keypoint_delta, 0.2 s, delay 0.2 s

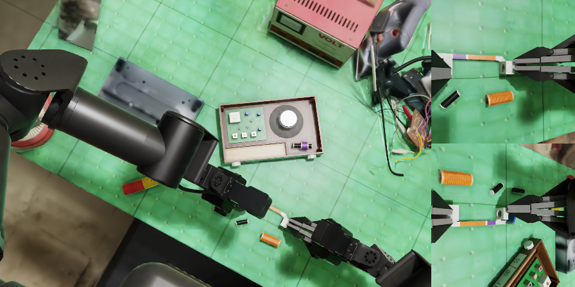R 178 1024 -17, -62 71 34, 48 0 88, 5. L 62 1021 33, 45 85 -26, -49 0 -87, 0. Camera 1059, 0 99 16, 100 0 0

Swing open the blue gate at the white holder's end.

R500500500503500506498500497 L479508527497502503497502503
